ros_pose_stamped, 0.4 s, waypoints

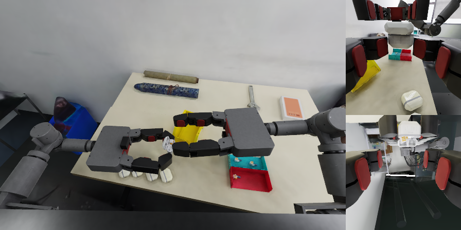R 476 -4 969, 0 99 -11, -100 1 8, 106. L 451 15 899, -5 -100 -1, -100 5 0, 34. Base. Camera 138 0 1439, 67 2 -74, 2 -100 -1
right_pose: {position: {x: 0.4759, y: -0.0039, z: 0.9694}, orientation: {x: -0.505, y: 0.547, z: 0.491, w: 0.453}}
right_gripper: {position: 0.1060}
left_pose: {position: {x: 0.4508, y: 0.0154, z: 0.8990}, orientation: {x: 0.487, y: -0.516, z: 0.485, w: 0.511}}
left_gripper: {position: 0.0337}
base: {forward: 0.0000, left: 0.0000, turn_left: 0.000}

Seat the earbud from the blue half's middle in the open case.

right_pose: {position: {x: 0.4865, y: -0.0693, z: 0.9753}, orientation: {x: -0.535, y: 0.596, z: 0.434, w: 0.412}}
left_pose: {position: {x: 0.4508, y: 0.0154, z: 0.8989}, orientation: {x: 0.487, y: -0.516, z: 0.485, w: 0.511}}
left_gripper: {position: 0.0241}
